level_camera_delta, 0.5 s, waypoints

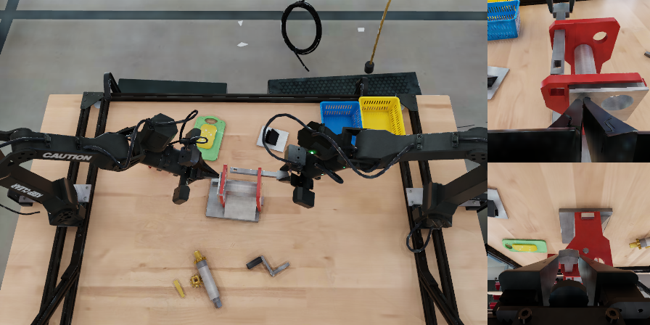R 91 895 368, -63 77 8, -12 0 -99, 24. L -78 899 369, 84 53 -10, -12 1 -99, 0. Camera 1028, -1 91 41, 100 1 0

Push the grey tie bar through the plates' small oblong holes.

R494500501501500502476 L500500500500500500500
